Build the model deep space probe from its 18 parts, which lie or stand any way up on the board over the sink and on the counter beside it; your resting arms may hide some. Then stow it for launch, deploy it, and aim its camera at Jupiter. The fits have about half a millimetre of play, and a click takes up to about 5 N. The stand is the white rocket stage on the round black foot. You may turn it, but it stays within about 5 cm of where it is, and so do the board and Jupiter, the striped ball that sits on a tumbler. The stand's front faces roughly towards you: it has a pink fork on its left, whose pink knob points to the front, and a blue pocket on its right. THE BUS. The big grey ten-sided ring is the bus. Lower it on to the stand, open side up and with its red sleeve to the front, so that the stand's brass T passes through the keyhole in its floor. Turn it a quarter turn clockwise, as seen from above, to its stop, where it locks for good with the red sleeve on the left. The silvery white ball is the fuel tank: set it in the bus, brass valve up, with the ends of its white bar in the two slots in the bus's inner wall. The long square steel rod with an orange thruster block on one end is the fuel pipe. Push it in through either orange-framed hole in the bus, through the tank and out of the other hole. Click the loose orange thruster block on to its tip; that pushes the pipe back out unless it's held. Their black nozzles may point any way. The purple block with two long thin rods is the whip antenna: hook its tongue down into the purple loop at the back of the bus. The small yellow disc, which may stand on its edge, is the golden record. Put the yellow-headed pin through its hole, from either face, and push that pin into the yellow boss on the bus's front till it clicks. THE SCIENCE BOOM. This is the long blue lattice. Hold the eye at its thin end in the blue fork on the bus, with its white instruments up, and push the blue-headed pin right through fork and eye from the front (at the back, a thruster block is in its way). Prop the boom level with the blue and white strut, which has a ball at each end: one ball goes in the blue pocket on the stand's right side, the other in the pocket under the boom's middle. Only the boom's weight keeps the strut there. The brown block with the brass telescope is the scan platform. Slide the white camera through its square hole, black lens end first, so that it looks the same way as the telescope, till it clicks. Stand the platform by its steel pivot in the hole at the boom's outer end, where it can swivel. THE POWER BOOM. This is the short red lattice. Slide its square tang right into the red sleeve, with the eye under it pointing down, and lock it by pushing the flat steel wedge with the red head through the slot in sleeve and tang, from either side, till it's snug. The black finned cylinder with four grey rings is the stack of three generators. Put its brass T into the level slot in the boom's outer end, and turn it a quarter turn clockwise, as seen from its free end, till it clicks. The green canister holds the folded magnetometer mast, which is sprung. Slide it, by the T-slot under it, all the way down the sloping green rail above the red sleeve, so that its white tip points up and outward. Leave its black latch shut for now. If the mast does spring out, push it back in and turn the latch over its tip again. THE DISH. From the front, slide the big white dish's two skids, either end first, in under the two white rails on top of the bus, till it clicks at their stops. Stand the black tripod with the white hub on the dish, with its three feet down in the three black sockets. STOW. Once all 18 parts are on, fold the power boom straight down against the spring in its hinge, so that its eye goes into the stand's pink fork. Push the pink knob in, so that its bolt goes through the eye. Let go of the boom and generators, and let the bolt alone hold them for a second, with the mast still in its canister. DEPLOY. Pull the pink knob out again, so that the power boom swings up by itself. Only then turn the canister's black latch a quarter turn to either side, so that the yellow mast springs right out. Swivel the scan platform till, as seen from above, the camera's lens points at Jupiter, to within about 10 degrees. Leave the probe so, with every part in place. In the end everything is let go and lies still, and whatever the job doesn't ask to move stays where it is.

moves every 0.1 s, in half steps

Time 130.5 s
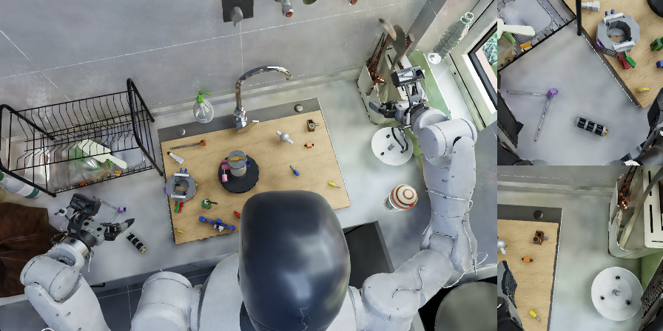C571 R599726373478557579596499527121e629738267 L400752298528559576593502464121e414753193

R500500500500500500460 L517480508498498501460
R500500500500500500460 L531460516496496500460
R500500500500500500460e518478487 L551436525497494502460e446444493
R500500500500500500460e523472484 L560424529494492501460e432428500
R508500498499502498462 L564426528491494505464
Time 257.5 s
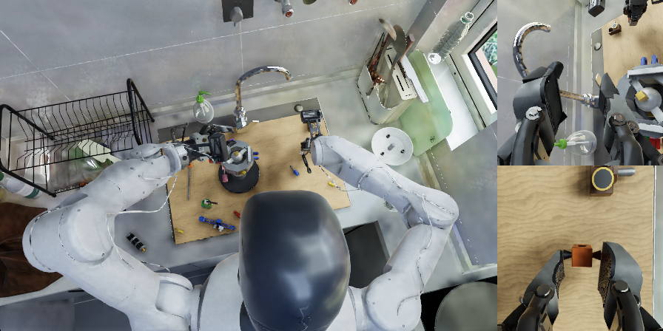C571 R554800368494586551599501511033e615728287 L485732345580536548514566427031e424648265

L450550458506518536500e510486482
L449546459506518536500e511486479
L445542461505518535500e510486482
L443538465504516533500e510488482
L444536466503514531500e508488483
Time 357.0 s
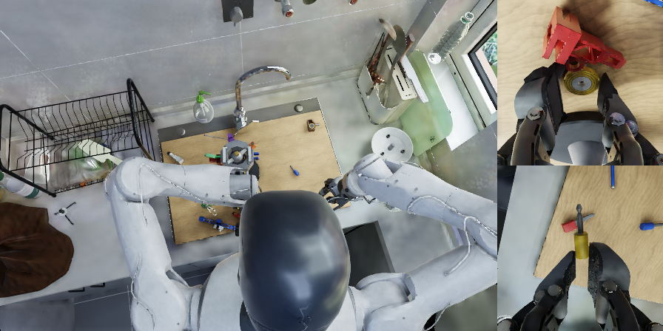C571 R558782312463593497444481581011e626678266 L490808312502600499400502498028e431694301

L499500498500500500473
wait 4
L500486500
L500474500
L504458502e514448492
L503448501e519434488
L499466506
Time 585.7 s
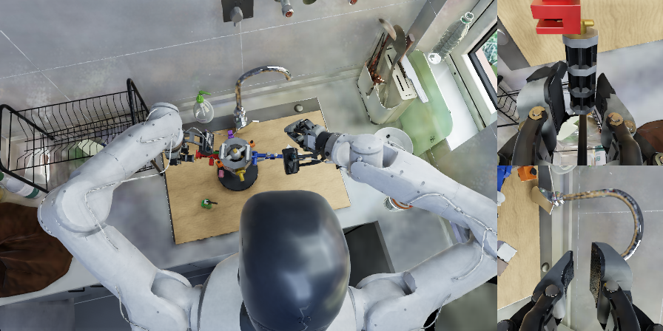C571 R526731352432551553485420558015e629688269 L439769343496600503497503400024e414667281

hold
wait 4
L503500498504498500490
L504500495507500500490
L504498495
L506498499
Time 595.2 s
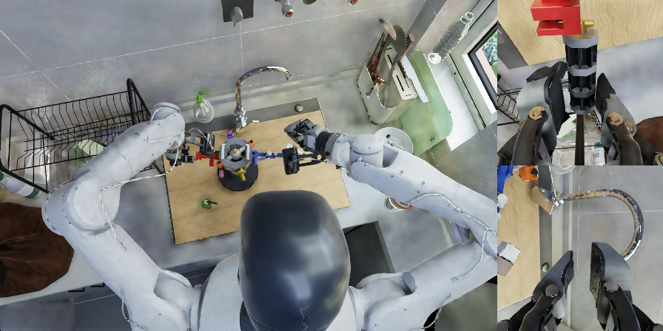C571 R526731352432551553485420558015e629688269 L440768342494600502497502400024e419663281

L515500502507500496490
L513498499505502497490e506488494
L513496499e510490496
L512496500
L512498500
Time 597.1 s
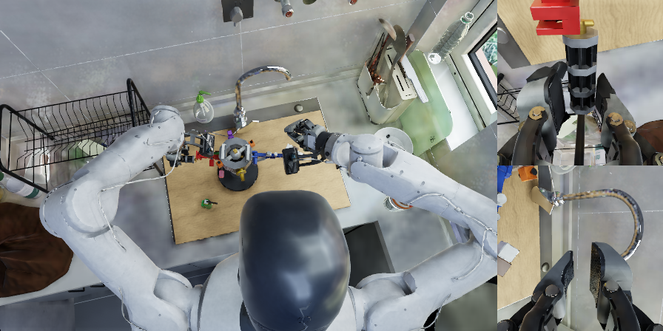C571 R526731352432551553485420558015e629688269 L440769342495600505497505400024e419662280

hold
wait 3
L502500499
L503500498496500500490
L505500497
L507502500
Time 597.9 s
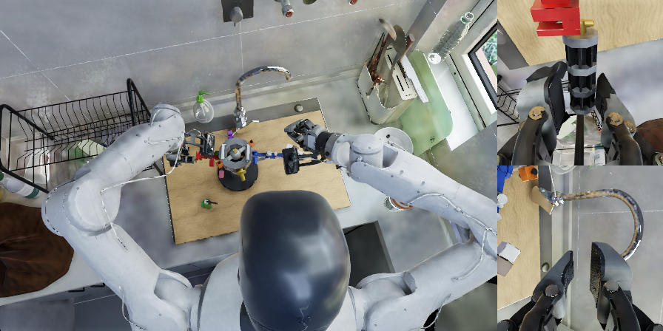C571 R526731352432551553485420558015e629688269 L440769342495600503496503400024e419662280

L507500500505500497490
L507500500510500496490
L507498500508500498490
L509498499506500499490e505490492
L511498498499500498490e514492501
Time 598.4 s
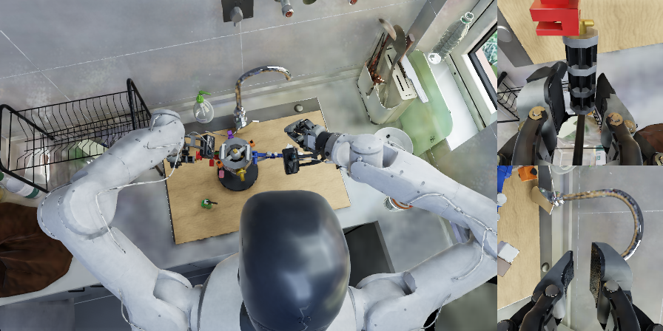C571 R526731352432551553485420558015e629688269 L440769342495600508497508400024e418662279

L511498498492500498490
L511498503495500496490
L511498503
L513498502
L513498502
L512498500
L512498500
L511498503
L511498503
L511498503
L512498500
L512496500
L511496503
L511498503
L510498501
L508496502
L505496504
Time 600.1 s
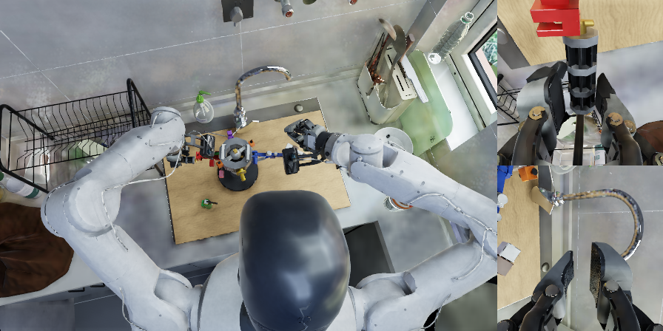C571 R526731352432551553485420558015e629688269 L440769342495600505497505400024e420662280

L503496505
L501496506
L500496504
L502498503
Le507496500
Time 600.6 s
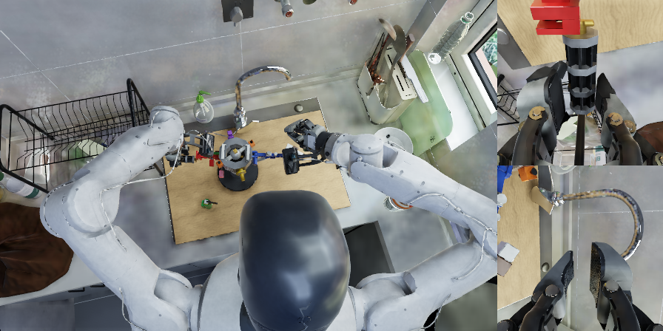C571 R526731352432551553485420558015e629688269 L440769342496600505496505400024e419662280

hold
hold
L502498503
L502498503
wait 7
L503498505
L504496507504500500490
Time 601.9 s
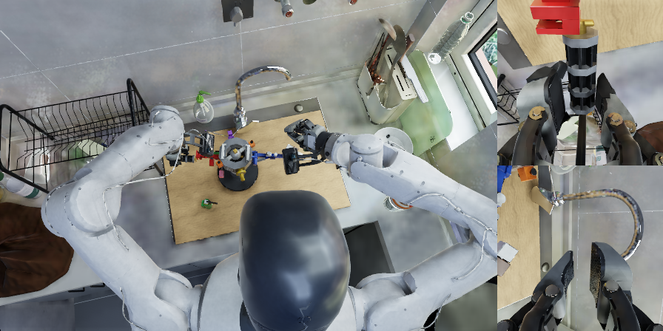C571 R526731352432551553485420558015e629688269 L440769343496600506496506400024e420661280

L504498507
L507498503503500498490
L507498500505500497490
L509498499499500498490
L510498496492500498490e521496511
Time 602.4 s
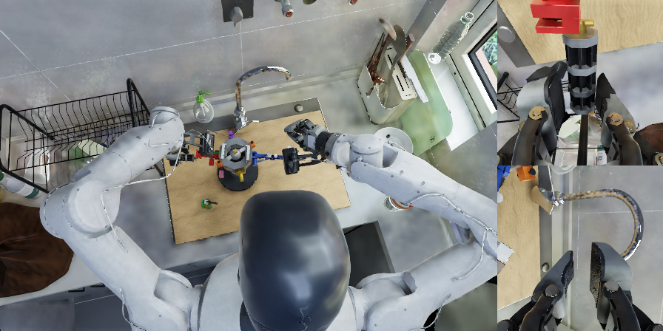C571 R526731352432551553485420558015e629688269 L440768343495600507496507400024e420661280

L509500499490500499490
L510500501492500498490
L513500502501500497490
L515500502507500496490
L513498499
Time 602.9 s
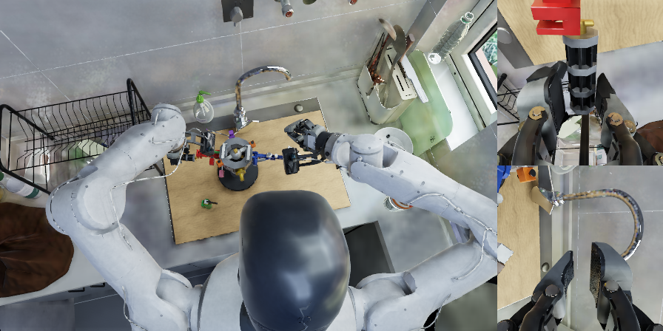C571 R526731352432551553485420558015e629688269 L440769344495600505496505400024e423661281

L512498497
L512498500
L512498500
L512498500
L512498500
L512498500
L512498500
L512498500
L512498500
L512498500
L512498500
L512498500
L509498499
L506498499
L505498497
L502498496
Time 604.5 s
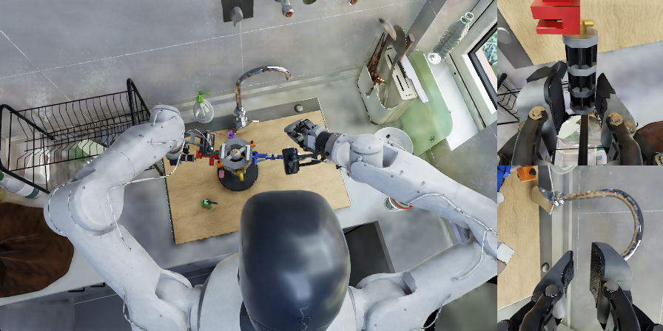C571 R526731352432551553485420558015e629688269 L440769343495600506496506400024e422661280

L501498497
hold
Le508494498
Le509494499
hold
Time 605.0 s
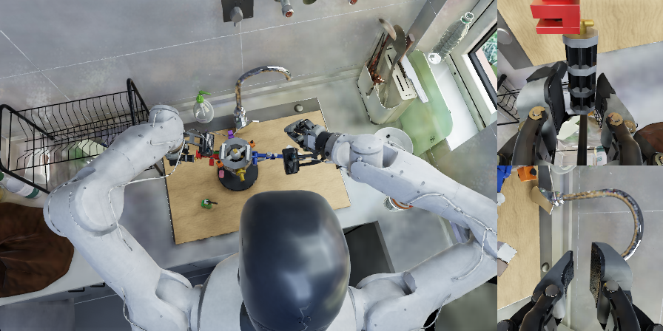C571 R526731352432551553485420558015e629688269 L440769343496600506496505400024e422660280

hold
hold
L503498498498498501490
L502498496497498499490
L503498498
L506498501
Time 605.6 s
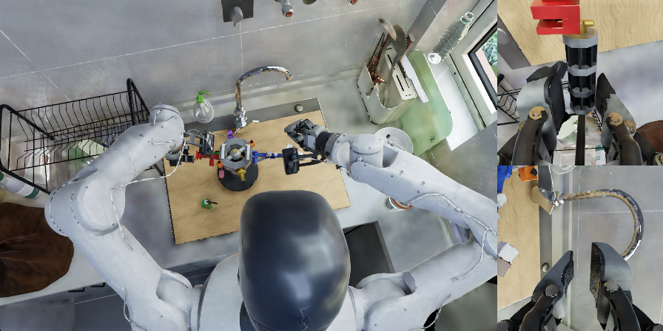C571 R526731352432551553485420558015e629688269 L440768342496600504497504400024e423660280

L506498501503500498490
L506498501508500498490
L507498500508500498490e504488491
L509498499506500499490e506488491
L509498499500500500490
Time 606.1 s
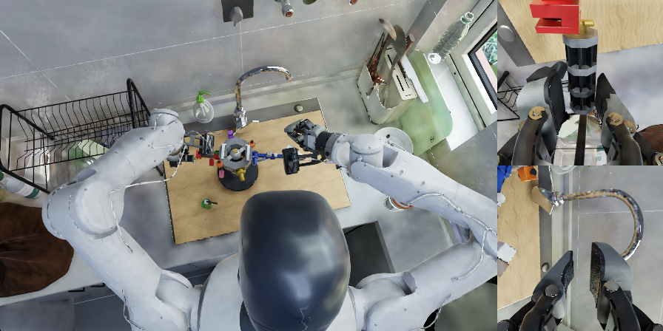C571 R526731352432551553485420558015e629688269 L440768343495599509497509400024e423658279

L512498497492500498490
L512498500493500497490
L512498504
L511498503
L511498503
L511498503
L511498503
L511498503
L511498503
L512498500
L512498500
L512498500
L510498501
L510498501
L508498502
L507500503
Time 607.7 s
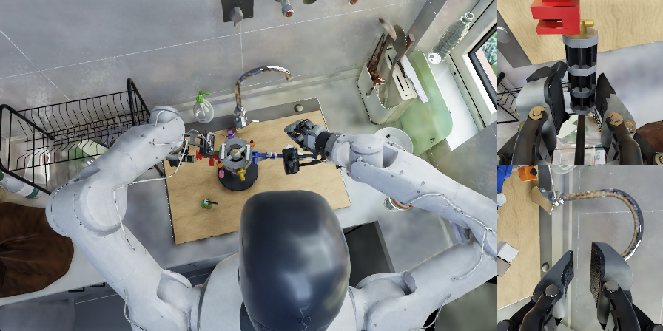C571 R526731352432551553485420558015e629688269 L440769342495600506497506400024e424659280

L505500504
L502500503
L499500503
L498502504
hold
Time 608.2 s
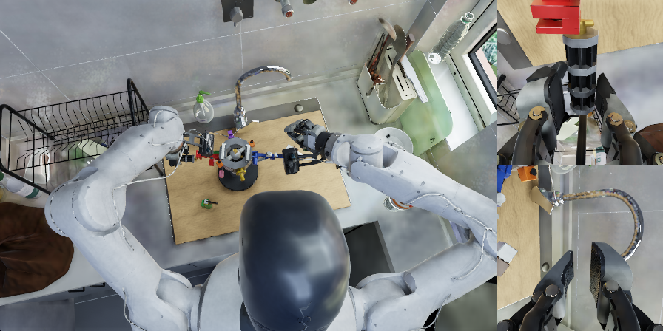C571 R526731352432551553485420558015e629688269 L440769343497600506497506400024e423659280

hold
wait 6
R485512483507496493500 L493500500
R470524467514490489500 L485500502
R450540442521484485500 L486498508503504493490
R440550434526482481500 L491496515505506490490
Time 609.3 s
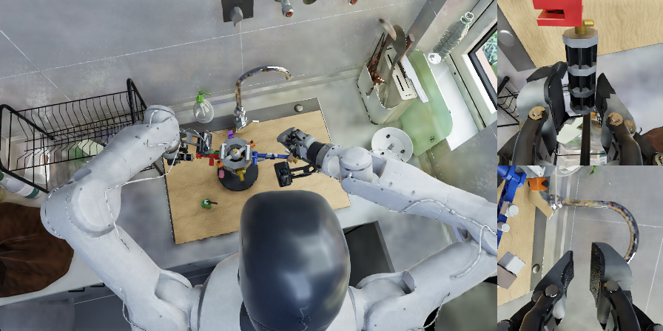C571 R519735345433549555474414544015e627687271 L439769344501600507495507400024e420661279

R432560420526478477500 L494496518506506487490
R432560420527478476500 L495498519505506485490
R429560419529478478500e452504555 L495500510502502492490e496502500
R428562418527476476500e440508563 L493500504e515490502
R426560414526476477500 L489500502
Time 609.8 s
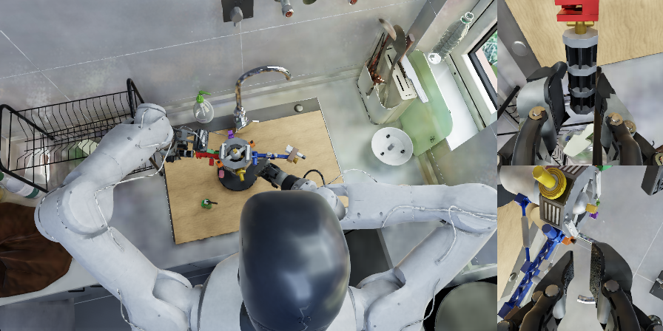C571 R502749328433547557451414513015e615687283 L439768347510599509492510401024e417662279

R427558416529476478500 L489500502
R434558423525478480500 L491500501
R441554431521480480500 L494500501
R446546458513486487500 L494500501e520488502
R450540484509490492500e433530532 L494500501e523486502
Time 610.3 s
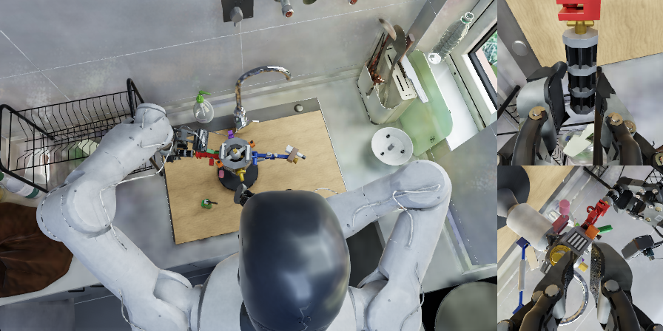C571 R487760314431546556438422488015e594688296 L439768347510599510492510401024e419661279

R456534513504496495500 L491500501
R459528525 L493500500
R476514517 L496500500
R491506505 L496500500e510494501
L496500500
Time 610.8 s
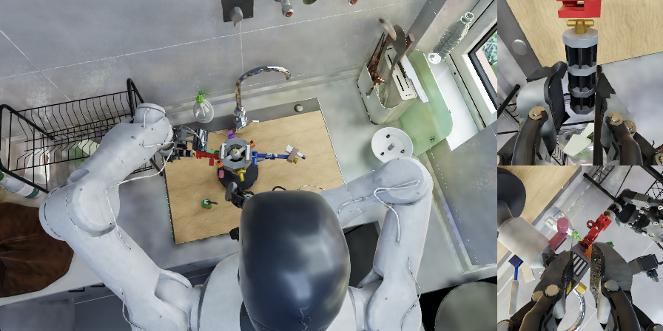C571 R481764317432546556437423487015e587693299 L439768347510599510492510401024e421660279

L494500499
L496500500
L496500500
L496500500
L496500500
L496500498
L496502498
L496502498
L496502500
L494502499
L499502498
L502502499501500497490
L504504500
L503504498499498498490e512496504
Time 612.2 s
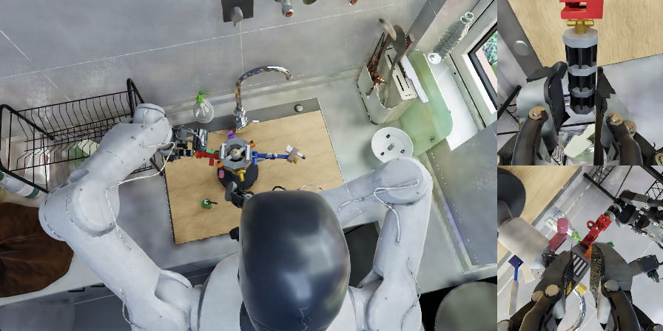C571 R481764317432547556437423487015e587693299 L440768347511599510493511401024e421660279

L502504499e514494503
L496502498
L496500500
L496500500
L496502500
L496502500
L494500499
L497500499
L497500499
L496502500
L494502499
L496502498
L496500500
L499500498
L502500499
L503500498
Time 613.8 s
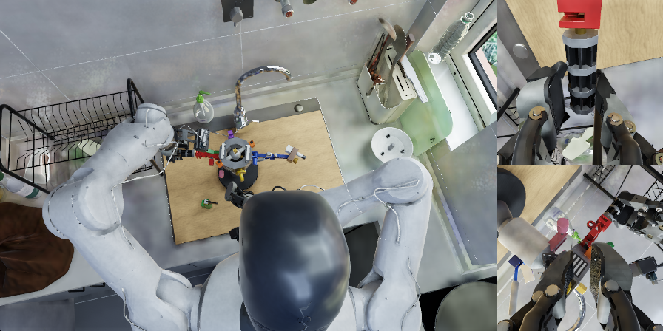C571 R481764317432547556437423487015e587693299 L441769347512599510493511401024e423659280

L503502498
L504500500
L504500500e521490504
Le520492502
L496500498
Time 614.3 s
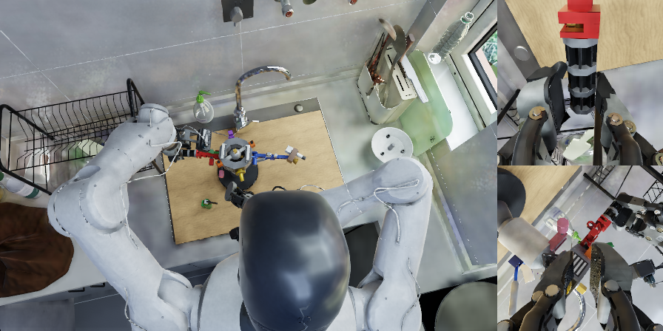C571 R481764317432547556437423487015e587693299 L442769347511599510493511401024e425658280

L496502498
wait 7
L501500502502500499490
L505500504501502497490
L504498502
hold
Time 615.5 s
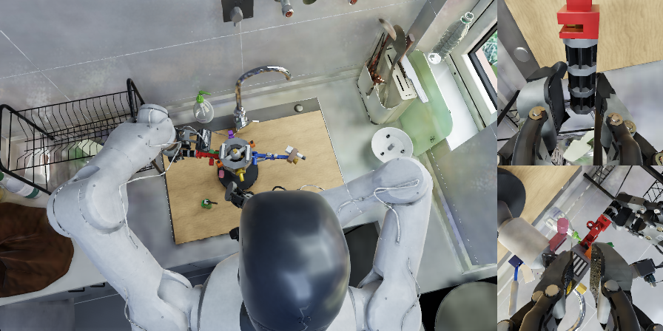C571 R481764317432547556437423487015e587693299 L442769347512599510493511401024e425659280

Le510496501
Le510496501
hold
hold
hold
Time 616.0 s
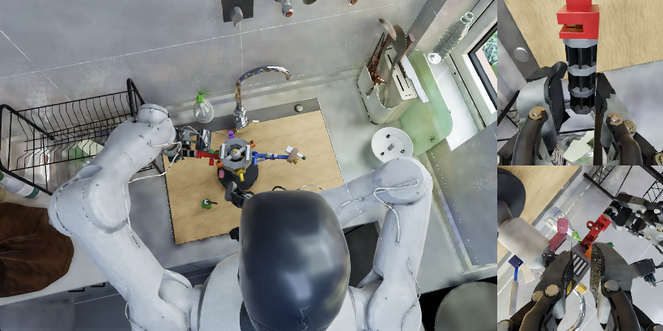C571 R481764317432547556437423487015e587693299 L442769347512599510493511401024e426658280

L501498502512500500490
L501500502522500498490
L501500494527500498490
L501500494531498497490
L501500494533500496490
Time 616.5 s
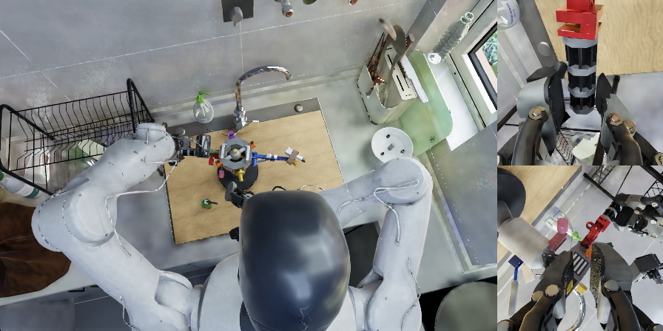C571 R481764317432547556437423487015e587693299 L442769349513593533494534406024e421655273

L502500496531500497490
L501500494531498497490
L501498497533498496490
L502500496533500496490
L502500496531500497490
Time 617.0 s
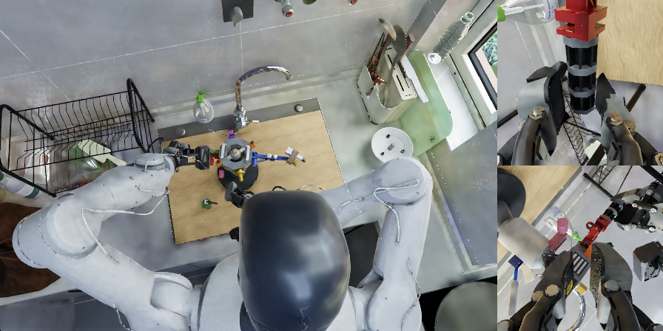C571 R481764317432547556437423487015e587693299 L442768349515578561495562422024e414656268

L501500494531498497490
L500500496531498497490
L501502497531500497490
L501504497533500496490
L500504496533498496490
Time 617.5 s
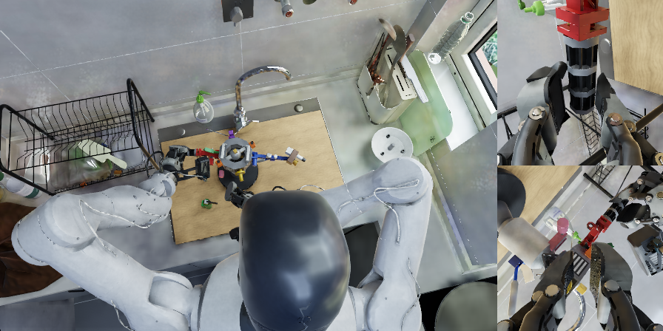C571 R481764317432547556437423487015e587693299 L442767349516555582497583445024e410661271

L500504496531498497490
L501504497527500498490
L501506497524500497490e481548526
L501506497513500499490e476536510
L501506497
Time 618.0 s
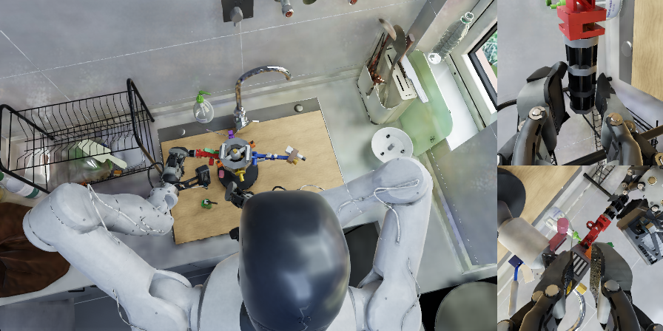C571 R481764317432547556437423487015e587693299 L442768349517537591499593463024e408669277

hold
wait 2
L500500500500500500514
L500500500500500500509
L500500500500500500506
hold
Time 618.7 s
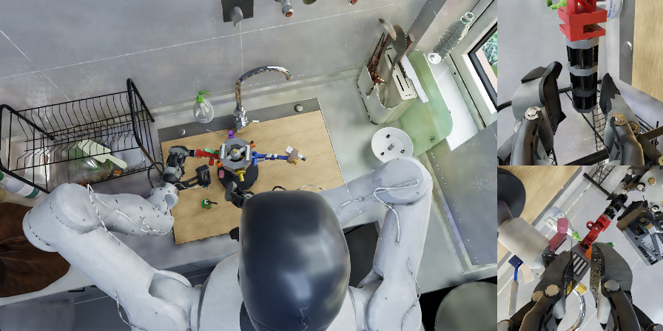C571 R481764317432547556437423487015e587692299 L442768349517537591499593463033e408669276

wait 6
R508480498 L497494483
R513460494 L495486465
R529458513503502501500 L491478454500500500500e471486452
R541466529504504500500 L488470451502502499500e459486438
R566470551506506499500 L482448464511508495500
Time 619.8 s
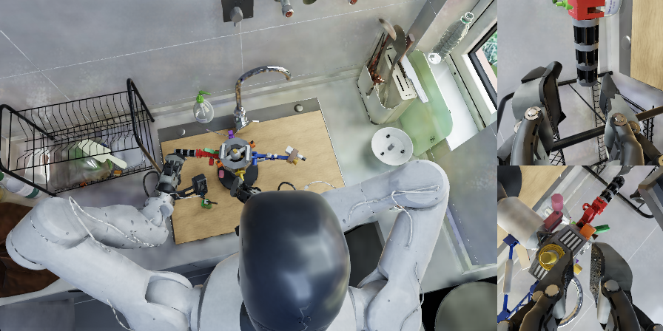C571 R487757320432546557437424486015e596687295 L441762340520535592499594465033e403666267

R582466565506506499500 L481432477519516493500
R595464578508508498500 L472418482524520493500e467478401
R596460579508508498500 L471410480525522491500e466482387
R599460580508510498500e588498434 L471432492517520489500
R601458583509510499500e581506433 L478462499507518493500
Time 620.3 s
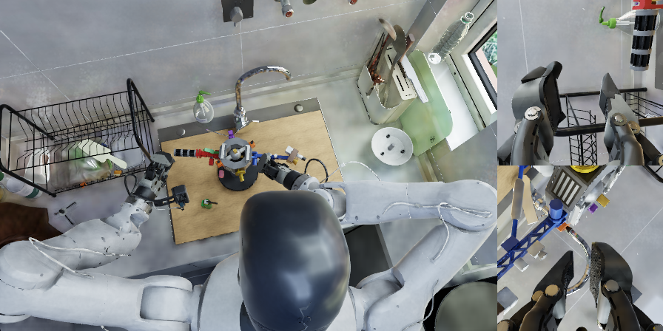C571 R509749337435544562434426484015e616683281 L437744336541517590501598481033e397662248

R600462582507510500500 L487506510492516495500
R601460583506510499500 L496538517483516496500e460546473
R598472578499502503500 L505562523476514496500e454562491
R596482579491496505500 L511574529472514496500
R584494568487496506500 L511570526475514497500
